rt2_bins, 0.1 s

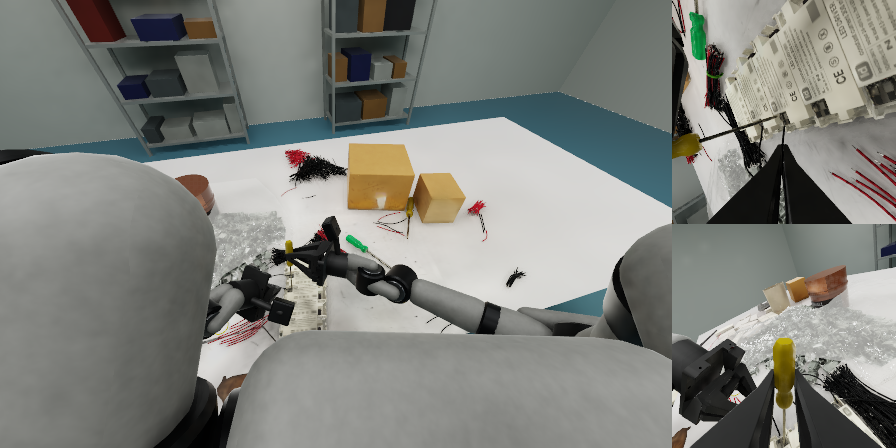R 389 165 114, 22 98 -3, 91 -21 -37, 17. L 339 204 47, 53 -38 -75, -71 29 -65, 2. Base. Camera 61 58 573, 69 1 -73, 2 -100 1

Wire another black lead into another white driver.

0 128 128 128 128 128 128 255 128 129 128 128 128 128 255 128 128 128
